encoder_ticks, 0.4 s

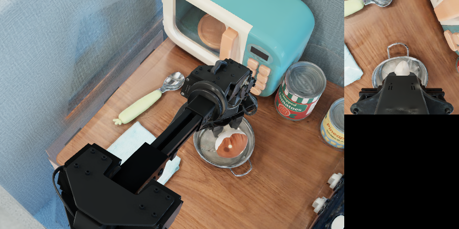R joints 8 30 -2 0 62 -57, 389 50 51, 2 0 -100, 89 -45 2, 19. Camera 85 -103 770, 33 28 -90, 65 -76 0
2137,2385,2024,2054,2752,1405,19

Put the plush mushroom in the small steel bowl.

2137,2406,2041,2055,2718,1402,17
